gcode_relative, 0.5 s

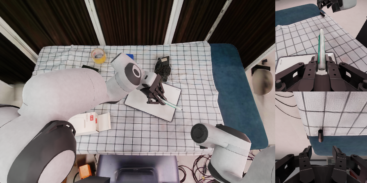R 330 -439 70, 5 -69 -72, 100 7 0, 45. L 494 -112 120, -31 -70 -64, -92 40 0, 14. Camera 222 -7 857, 39 4 -92, 8 -100 -1

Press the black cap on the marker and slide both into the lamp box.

T1 G91 G1 X-3.0 Y-10.5 Z-29.3 A0.0 B0.1 C0.7 S36.3
T2 G91 G1 X0.0 Y0.0 Z0.0 A0.0 B0.0 C0.0 S0.3
